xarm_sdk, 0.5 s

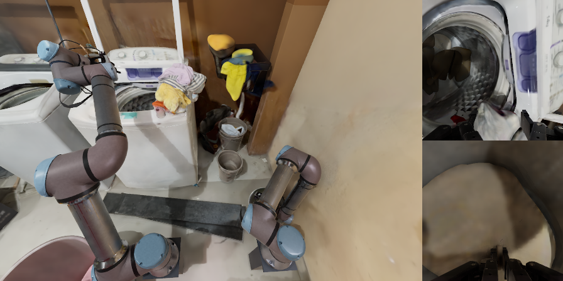R 353 -415 50, -5 -2 -100, -27 96 0, 9. L 765 535 999, 64 -37 -67, 66 -17 73, 62. Camera -122 58 1420, 68 -4 -73, -5 -100 1
right.set_servo_cartesian([353.5, -414.6, 49.9, -179.8, -3.0, -164.2])
right.set_gripper_position(89)
left.set_servo_cartesian([765.1, 534.9, 999.1, 132.4, 7.7, 66.9])
left.set_gripper_position(605)

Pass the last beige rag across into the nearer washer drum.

right.set_servo_cartesian([353.5, -414.4, 193.4, -179.8, -3.0, -164.2])
right.set_gripper_position(1)
left.set_servo_cartesian([667.6, 456.6, 1020.7, 137.3, 17.7, 70.1])
left.set_gripper_position(850)
